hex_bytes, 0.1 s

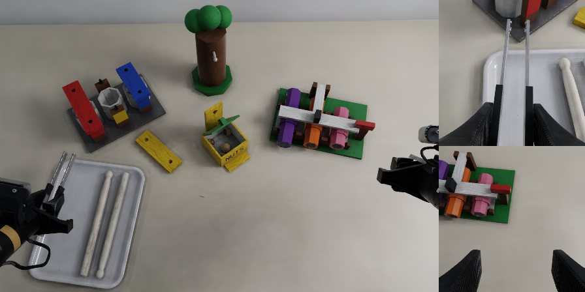R 332 636 251, 6 78 63, 99 2 -11, 58. L -340 779 238, 18 68 71, 98 -3 -22, 31. Camera 856, 0 91 41, 100 0 0

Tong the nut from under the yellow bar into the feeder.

80080080080080080063A7BE8258177E8806819B04
